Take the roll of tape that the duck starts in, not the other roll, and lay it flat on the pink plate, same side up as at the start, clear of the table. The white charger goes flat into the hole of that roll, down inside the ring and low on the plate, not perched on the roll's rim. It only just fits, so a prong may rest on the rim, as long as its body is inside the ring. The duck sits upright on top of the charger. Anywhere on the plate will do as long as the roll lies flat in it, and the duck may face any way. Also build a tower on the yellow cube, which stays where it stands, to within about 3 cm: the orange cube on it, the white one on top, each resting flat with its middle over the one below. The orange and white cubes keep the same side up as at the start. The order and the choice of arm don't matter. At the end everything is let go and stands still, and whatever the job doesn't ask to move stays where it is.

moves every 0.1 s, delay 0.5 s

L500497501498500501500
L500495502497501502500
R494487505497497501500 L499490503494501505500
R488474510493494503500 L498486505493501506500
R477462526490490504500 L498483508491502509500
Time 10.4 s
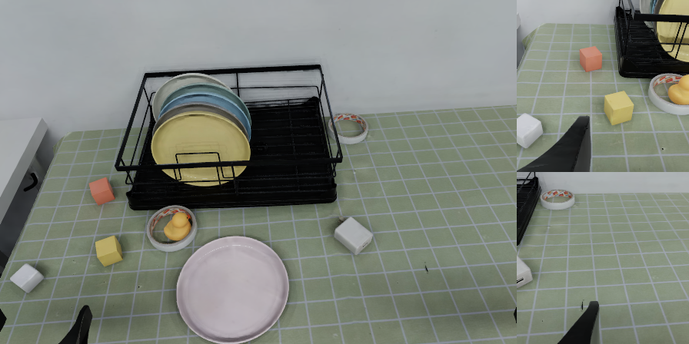C549 R582609289502534594600498499101 L430608289501532595600497500100

R468456540487488505500 L499481510489503510500
R459463551488488504500 L498479515487505511500
R453468557491489504500 L497478519485505512500
R449480558493492502500 L496477527483508513493
R447487557494493501500 L496477534481511513493
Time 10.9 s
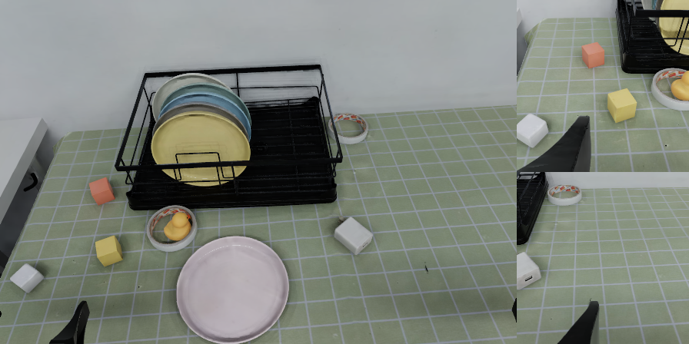C549 R580606291498540592600499503101 L430606290500538593600501499100

R443494554494494500500 L495478543481514512493
R440497551494493500500 L496480549482517511500
R436501546494493499500 L494489554482518509494
R435505543494494498500 L492497557482519507495
R433506537495495498500 L490508556483519505494
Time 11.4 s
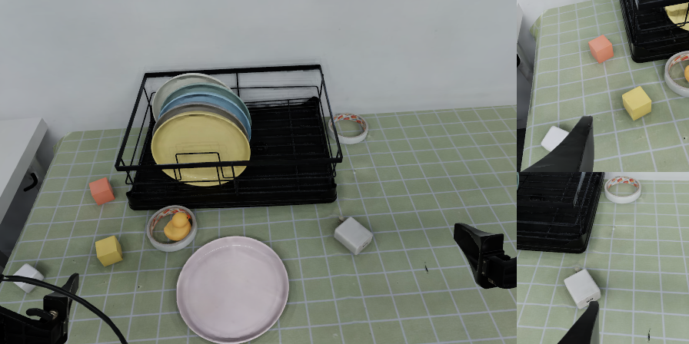C549 R562594311481556581598506519101 L429597297498556583598518490095

R433509533495496498500 L489514555485519503500
R432512528495496497500 L487523551488520500494
R431514524495496497500 L486529548490520498500
R430517518496496496500 L485536544492521497495
R430520513496496497500 L486538541494521496500
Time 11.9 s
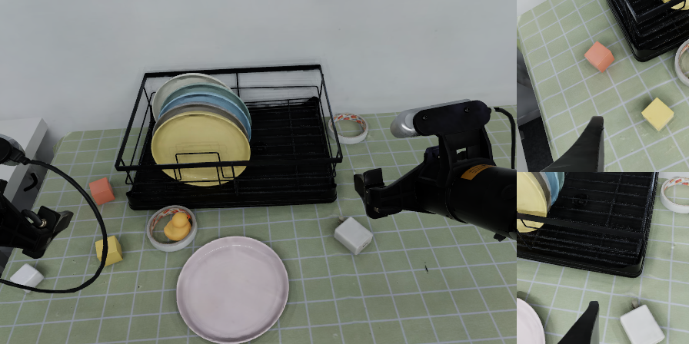C549 R536596330474564572596508528101 L425592319505576564589526462084

R432527504497496497500 L485539539495521495495
R435531498497497497500 L485539538495520495500
R437537492498497497500 L485540538495520495495
R439539489499497496500 L486540537495520495500
R440541487499497496500 L493544533495517496500
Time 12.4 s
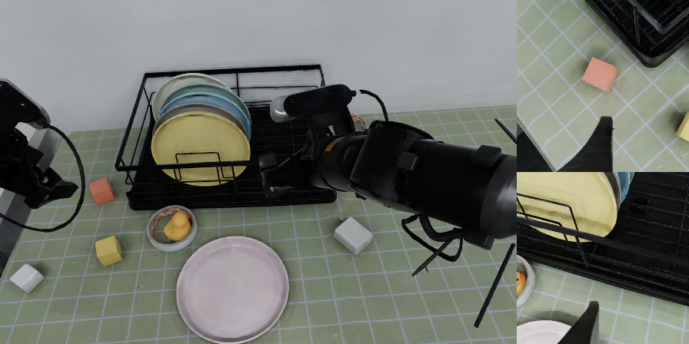C549 R506602341471570565594506535101 L418604340520586547575518436076

R441541487500497496500 L499548529496514496500
R443540488500497497500 L506547520498509497495
R445539490500497497500 L511544514499505498495
R460534502 L514534511500503498500
R474530512 L513527511
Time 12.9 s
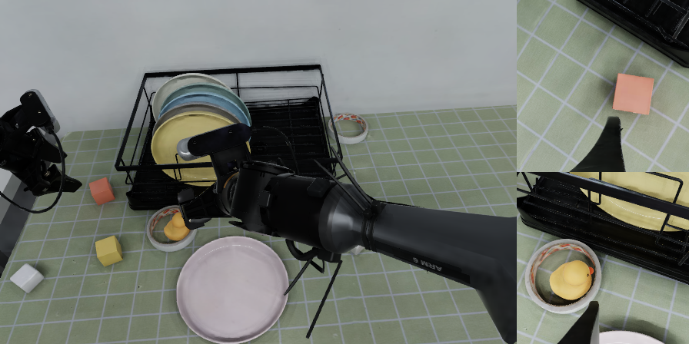C549 R479618338470575560591504540101 L410622357535588533555509417069

R487522516 L511520509
R494516518 L510516508
R500508514 L508510505
R502503509 L506505503
R503500506 L505502502
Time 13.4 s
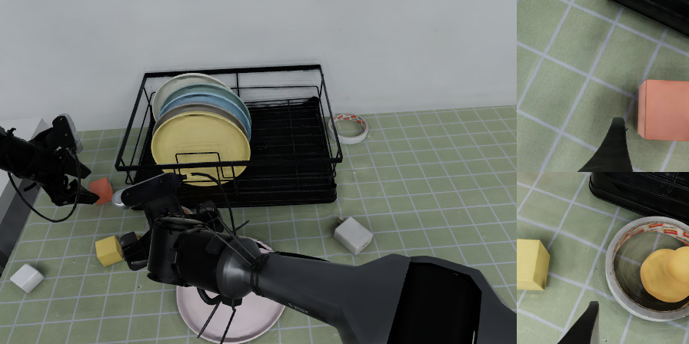C549 R455636334470576557589502545101 L411641363540588525547504412064

R502498504 L505502501
R502498504 L505502501
R502499504 L505502501
R502499504 L504502501
R502500503 L503502500
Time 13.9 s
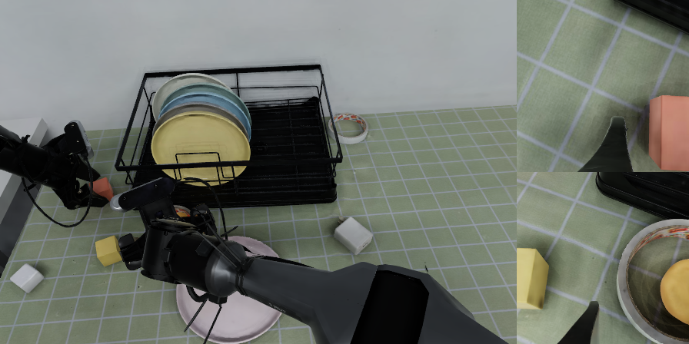C549 R453641337470577557589501545101 L413645365540588526547505412064

R501500502
hold
hold
hold
R501504503
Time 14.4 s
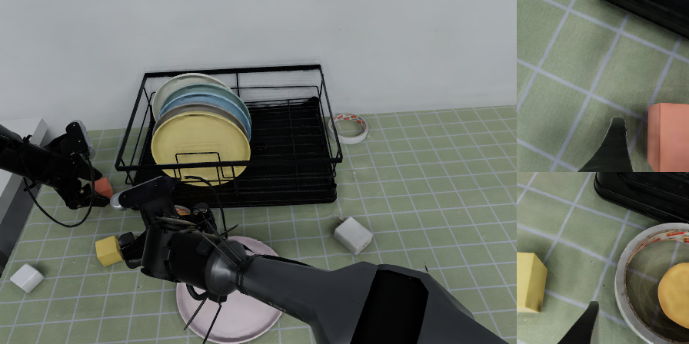C549 R453641338471576558589501545101 L414645365541588526547504412064

R501509506500501499500
R498514511 L500503500
R496517514 L499506500
R495516512 L499505499
R496515510 L499503499
R497510506
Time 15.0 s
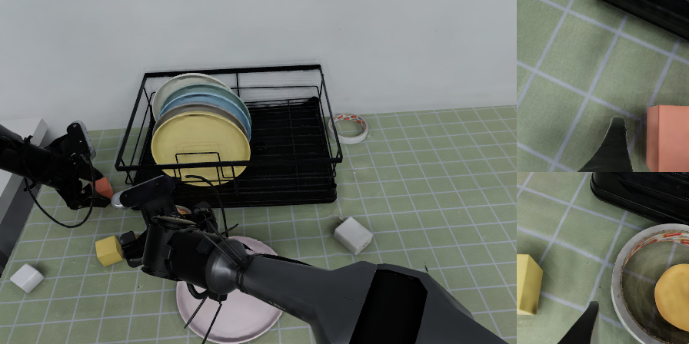C549 R453641339471576558590500544101 L414645365541588526547504412064

R498505503
R499502501500500500478 L499500500500499501460
R499500500500500500478 L499501500500499501460
R504487499500500500460 L500484498500499500460
R509474499500500500460 L500466496500500500468
